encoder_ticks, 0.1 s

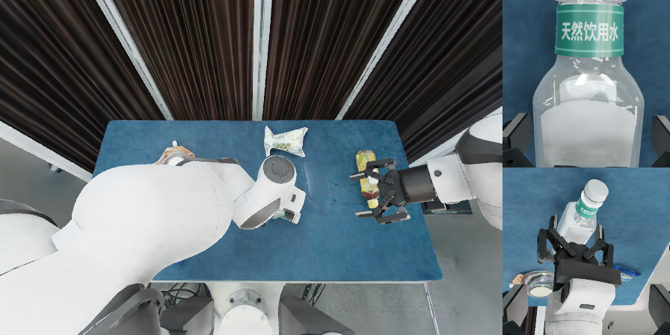R joints 10 -11 -33 -142 38 109 3, 403 -269 253, 0 70 -71, -100 0 0, 85. L joints -20 27 -15 -130 15 155 18, 424 -68 27, 0 0 -100, -93 36 0, 85. Camera 233 -11 794, 40 1 -92, 3 -100 1
2160,1927,1670,437,2475,3286,2080,85,1816,2352,1881,567,2224,3816,2258,85

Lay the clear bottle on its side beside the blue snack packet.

2160,1927,1670,437,2475,3286,2080,85,1815,2352,1882,567,2224,3815,2258,81
